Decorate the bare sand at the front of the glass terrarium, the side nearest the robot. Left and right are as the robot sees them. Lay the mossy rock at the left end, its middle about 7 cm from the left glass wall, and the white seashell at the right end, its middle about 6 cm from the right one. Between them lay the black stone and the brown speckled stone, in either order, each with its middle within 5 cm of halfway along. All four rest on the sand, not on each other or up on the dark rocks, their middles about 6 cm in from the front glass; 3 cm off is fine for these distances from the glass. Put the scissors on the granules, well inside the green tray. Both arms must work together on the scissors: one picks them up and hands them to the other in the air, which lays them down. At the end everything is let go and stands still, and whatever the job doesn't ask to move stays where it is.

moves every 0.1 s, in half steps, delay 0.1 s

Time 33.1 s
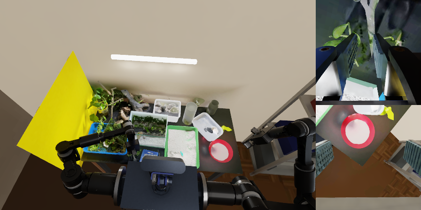C555 R636721344502595530580480557085 L457822355496600500405496469021

L482488495
L494496498
hold
hold
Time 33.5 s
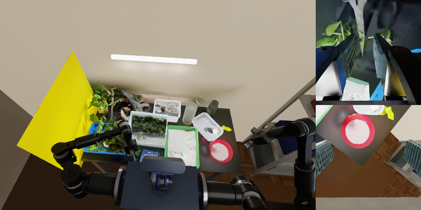C555 R636721344502595530580480557085 L454820354497600500405497469021

L500502502
L500504500
L500506500
hold
L500504500
hold
L500504500
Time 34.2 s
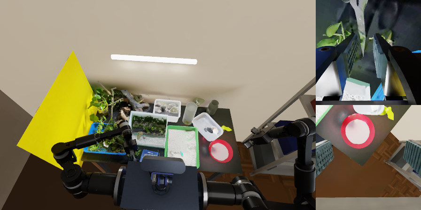C555 R636721344502595530580480557085 L454821354497600500405498469021

hold
L500504500
L500506500
L500506500
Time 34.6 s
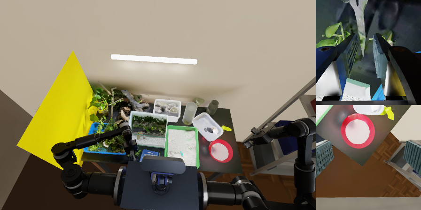C555 R636721344502595530580480557085 L454822354498600500405498469021

hold
L500502500
L500504500
L500504500
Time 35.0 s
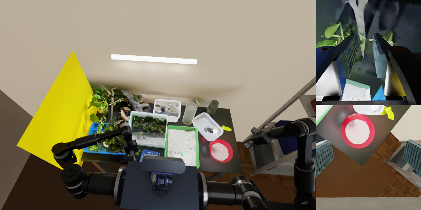C555 R636721344502595530580480557085 L454822354497600500405498469021

L500500500
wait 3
L498502498
L496502498
L496500498
hold
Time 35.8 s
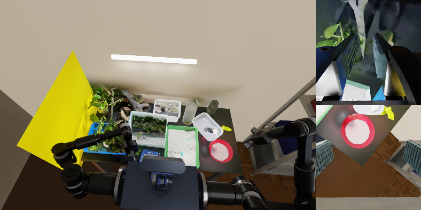C555 R636721344502595530580480557085 L454823354498600500405498469021

hold
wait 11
L498500500500500500510
L496500498500500500510
L496500498500500500508
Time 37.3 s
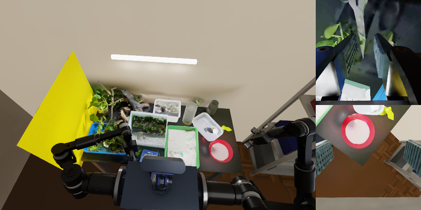C555 R636721344502595530580480557085 L454823354498600500405498469026

L496500500
hold
hold
hold
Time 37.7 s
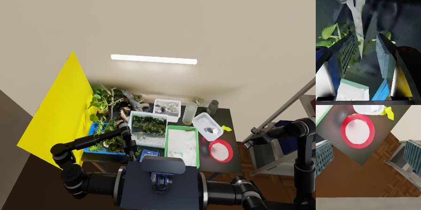C555 R636721344502595530580480557085 L454823354498600500405498469029

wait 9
L500496500
L500494500
L500496500
hold
hold
hold
L502498502500500498484
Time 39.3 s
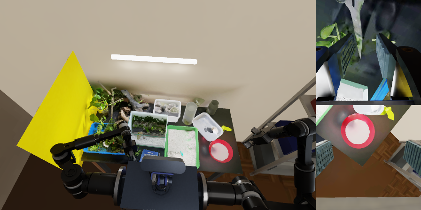C555 R636721344502595530580480557085 L453822354498600500405498469029

L504498502500500498484
L502500502500500500489
L504500504500500500505
L506498504
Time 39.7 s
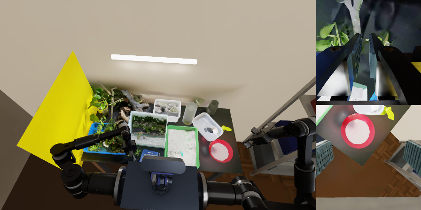C555 R636721344502595530580480557085 L453822354498600500405498469011

L506498504
L506500502
L504500502
L504498502
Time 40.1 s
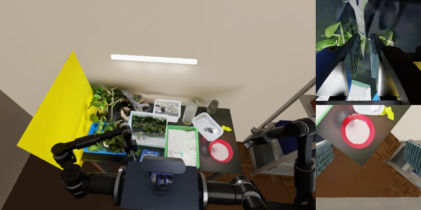C555 R636721344502595530580480557085 L454822354498600500405498469013

L506498502
L504500502
hold
hold
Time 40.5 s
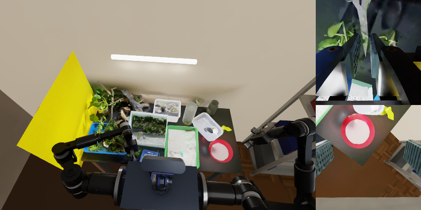C555 R636721344502595530580480557085 L455822355498600500405498469013

hold
L502502500
L502504500502500498500
L498502500
hold
L494500498
L492500497
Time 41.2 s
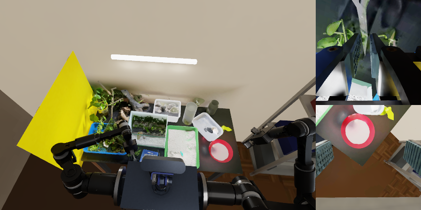C555 R636721344502595530580480557085 L455822355499600501405499469013

L490502497498500502500
L490502497
L492500495
L492500495498500502500
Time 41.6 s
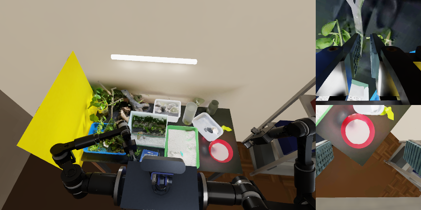C555 R636721344502595530580480557085 L453822355498600500405498469013

L494498496
L498494498
L500492500
L502490502
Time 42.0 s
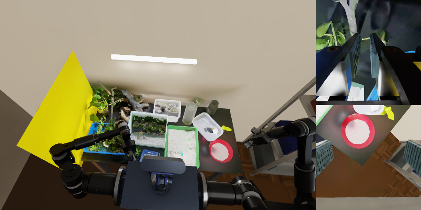C555 R636721344502595530580480557085 L452821354497600499405497469013

L504494502
L506500502
L506500502
L506500502
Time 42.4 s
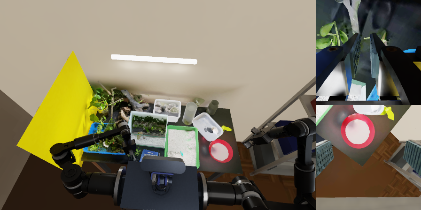C555 R636721344502595530580480557085 L453820354497600499405497469013

L504500502
L504500502
L506500502
L506500502
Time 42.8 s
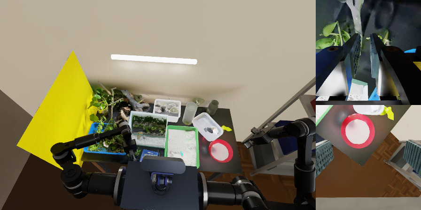C555 R636721344502595530580480557085 L454820354497600499405497469013

L504502502
L504502502502500498500
L504502502
L504502502
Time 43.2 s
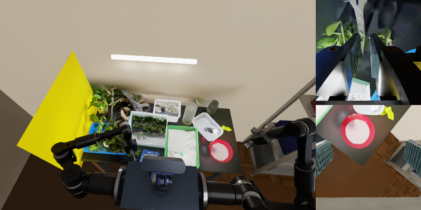C555 R636721344502595530580480557085 L454820355498600500405498469013

L504500502
L504502502
hold
hold
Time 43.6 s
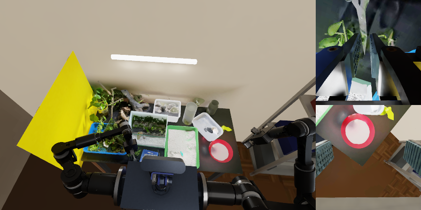C555 R636721344502595530580480557085 L455820355498600500405498469013

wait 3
L498500504
L499500508
L499502508
L499502508
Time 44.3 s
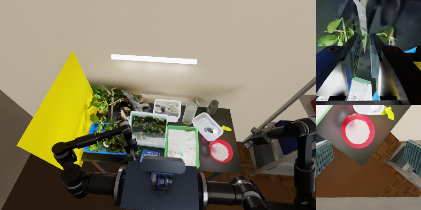C555 R636721344502595530580480557085 L455821356498600500405498469013

L497500508
L496500506
L498502506
L500502504
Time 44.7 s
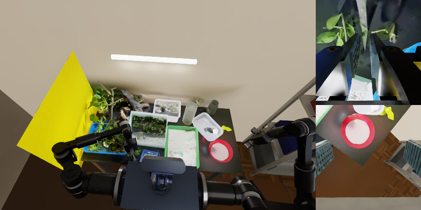C555 R636721344502595530580480557085 L454821357498600500405498469013

L498500504
L498500504
L498500504
L498500504
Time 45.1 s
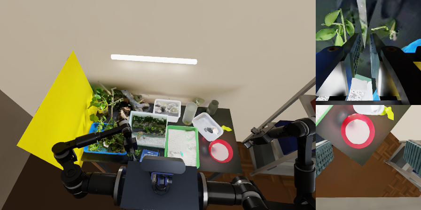C555 R636721344502595530580480557085 L454821358498600500405498469013

L498500504
L500502504
L500502504
L498500506
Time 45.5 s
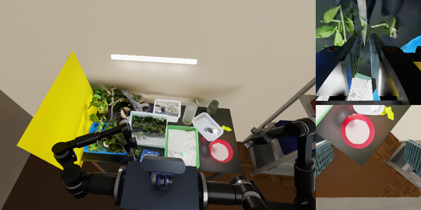C555 R636721344502595530580480557085 L454822359498600500405498469013

L498500506
hold
hold
hold
